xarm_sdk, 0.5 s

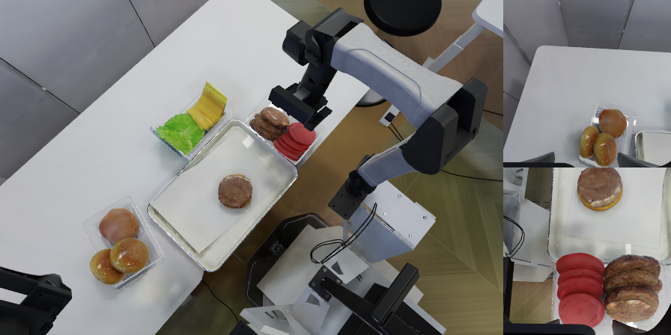R 237 -294 118, -6 48 -87, 100 -1 -8, 62. L 347 300 297, 72 2 -69, 3 -100 0, 74. Camera 153 5 765, 15 -18 -97, -77 -64 0
right.set_servo_cartesian([236.8, -293.5, 118.5, -174.9, -28.6, 86.8])
right.set_gripper_position(707)
left.set_servo_cartesian([347.3, 300.3, 297.0, 179.7, -46.4, 2.1])
left.set_gripper_position(849)

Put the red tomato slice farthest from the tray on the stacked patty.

right.set_servo_cartesian([225.3, -277.1, 79.5, -171.0, -24.0, 86.0])
right.set_gripper_position(705)
left.set_servo_cartesian([347.3, 300.3, 296.9, 179.7, -46.3, 2.1])
